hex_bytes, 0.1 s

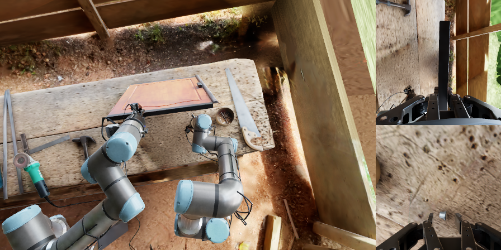R 24 1425 363, -18 96 19, -73 0 -69, 47. L -178 902 272, 1 82 57, -12 -56 82, 20. Camera 1457, 0 97 25, 100 0 0

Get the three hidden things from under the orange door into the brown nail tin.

8007FD80C8008008007EC800800800800800800FEB
